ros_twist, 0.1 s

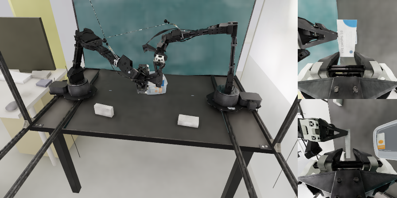R -13 -47 190, -55 18 -82, 83 1 -55, 35. L -45 9 160, 82 -16 -55, -55 0 -83, 48. Camera -985 -125 665, 83 11 -55, 13 -99 0

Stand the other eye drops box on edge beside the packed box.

right_twist: {linear: {x: -0.011, y: 0.021, z: 0.004}, angular: {x: 0.03, y: -0.01, z: 0.00}}
right_gripper: {position: 0.035}
left_twist: {linear: {x: 0.000, y: 0.000, z: 0.000}, angular: {x: 0.00, y: 0.00, z: 0.00}}
left_gripper: {position: 0.003}
